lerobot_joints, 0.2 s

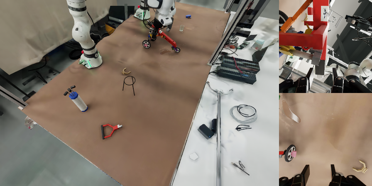R joints 33 10 -11 -104 11 101 5, 481 -259 268, -27 6 -96, 24 -96 -13, 47. L joints -2 23 -26 -136 -100 102 39, 343 51 227, -20 -98 6, 51 -5 86, 41. Camera 855 -1124 852, -29 49 -82, 87 49 -2
{"right_j1.pos": 33.4, "right_j2.pos": 9.8, "right_j3.pos": -11.3, "right_j4.pos": -104.2, "right_j5.pos": 11.3, "right_j6.pos": 101.2, "right_j7.pos": 4.9, "right_grip.pos": 53, "left_j1.pos": -2.5, "left_j2.pos": 23.4, "left_j3.pos": -26.1, "left_j4.pos": -136.3, "left_j5.pos": -100.4, "left_j6.pos": 101.8, "left_j7.pos": 39.0, "left_grip.pos": 46}

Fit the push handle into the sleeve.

{"right_j1.pos": 29.2, "right_j2.pos": 8.5, "right_j3.pos": -13.8, "right_j4.pos": -106.2, "right_j5.pos": 10.4, "right_j6.pos": 103.9, "right_j7.pos": -4.2, "right_grip.pos": 53, "left_j1.pos": -3.5, "left_j2.pos": 27.1, "left_j3.pos": -26.8, "left_j4.pos": -135.4, "left_j5.pos": -102.9, "left_j6.pos": 100.7, "left_j7.pos": 46.5, "left_grip.pos": 45}
